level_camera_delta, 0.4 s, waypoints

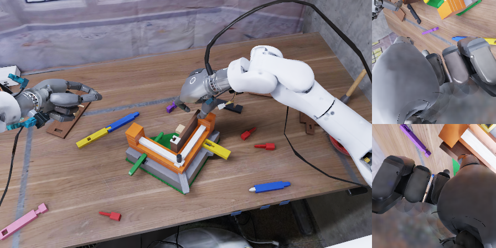R 23 696 513, 5 99 12, 80 3 -60, 27, tips -31 -139 247, -30 -175 249, -8 -135 151, 11 -139 143, 32 -146 135. L -226 578 480, 86 46 21, -48 59 66, 26, tips -21 149 240, -20 182 239, 0 141 147, 18 144 139, 35 150 128. Camera 883, 0 83 56, 100 0 0

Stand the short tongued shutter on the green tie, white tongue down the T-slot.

R520495510498507504507t500499500i500501500m500500500 L500499500500499500503t500500500i500500500r500500500
